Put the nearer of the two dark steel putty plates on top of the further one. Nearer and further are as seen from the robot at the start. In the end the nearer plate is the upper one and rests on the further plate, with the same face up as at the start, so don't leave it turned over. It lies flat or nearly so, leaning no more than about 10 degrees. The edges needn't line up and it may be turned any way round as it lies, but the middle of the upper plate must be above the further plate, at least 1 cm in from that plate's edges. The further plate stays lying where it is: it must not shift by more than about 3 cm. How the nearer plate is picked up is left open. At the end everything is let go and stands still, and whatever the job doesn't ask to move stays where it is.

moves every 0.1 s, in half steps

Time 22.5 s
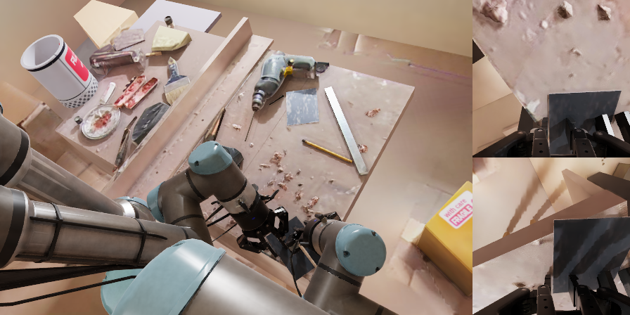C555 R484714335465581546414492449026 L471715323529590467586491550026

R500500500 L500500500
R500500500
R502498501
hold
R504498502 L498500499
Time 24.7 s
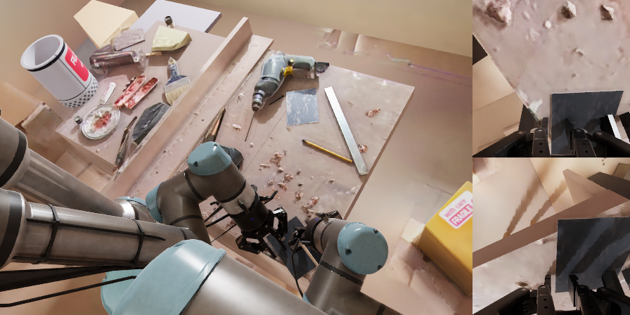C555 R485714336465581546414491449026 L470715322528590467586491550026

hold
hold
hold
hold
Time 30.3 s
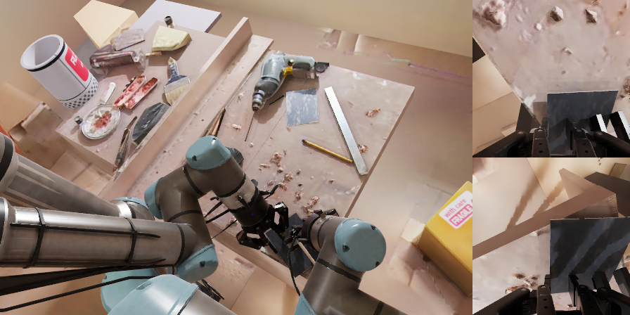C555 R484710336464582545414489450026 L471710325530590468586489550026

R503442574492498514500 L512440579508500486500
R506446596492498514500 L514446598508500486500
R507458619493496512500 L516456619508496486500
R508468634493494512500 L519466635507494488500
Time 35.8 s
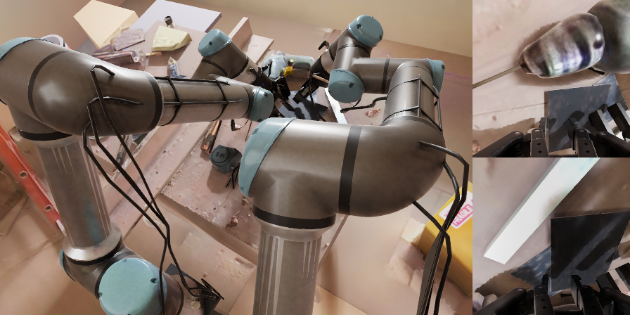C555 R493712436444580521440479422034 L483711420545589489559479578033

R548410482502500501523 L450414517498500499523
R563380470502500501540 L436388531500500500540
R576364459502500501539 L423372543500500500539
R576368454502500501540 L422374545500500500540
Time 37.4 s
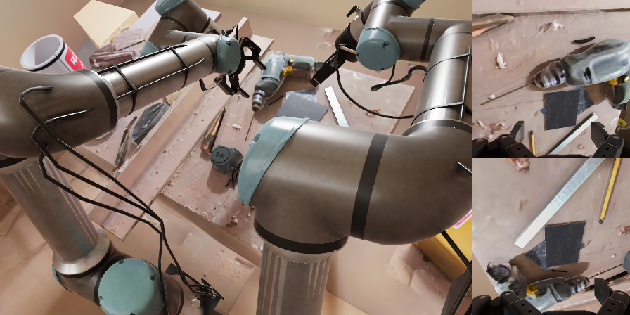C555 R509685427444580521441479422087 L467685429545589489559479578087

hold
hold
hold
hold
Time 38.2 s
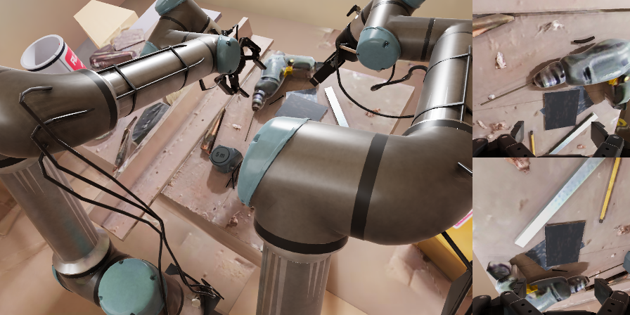C555 R509685427444580521441479422087 L467685429545589489559479578087

hold
hold
hold
hold
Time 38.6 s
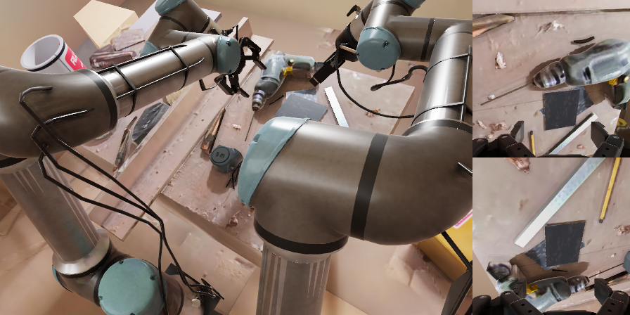C555 R509685427444580521441479422087 L467685430545589489559479578087

done
